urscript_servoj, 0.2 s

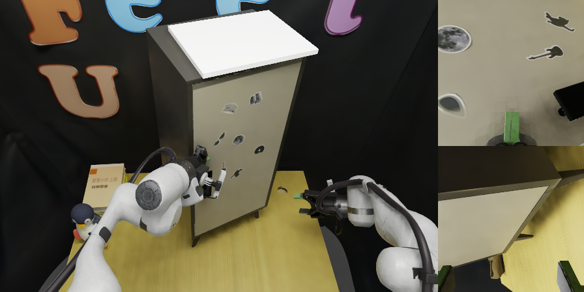R joints 38 -6 -49 -141 78 120 -40, 523 -224 282, 37 83 -42, -16 -39 -91, 91. L joints -41 -51 18 -139 17 150 90, 455 170 641, 77 -40 -49, -42 24 -87, 0. Camera -246 191 1418, 70 -6 -71, -4 -100 4
servoj([0.6617, -0.1088, -0.8526, -2.4615, 1.3607, 2.0957, -0.6903]) # right
rq_move(0) # right
servoj([-0.7192, -0.8927, 0.3174, -2.4192, 0.2903, 2.6131, 1.5754]) # left
rq_move(255) # left

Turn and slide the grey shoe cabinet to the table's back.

servoj([0.6619, -0.1015, -0.8534, -2.4573, 1.3612, 2.0936, -0.6919]) # right
servoj([-0.7647, -0.8801, 0.4175, -2.3926, 0.2824, 2.6103, 1.6710]) # left
rq_move(254) # left
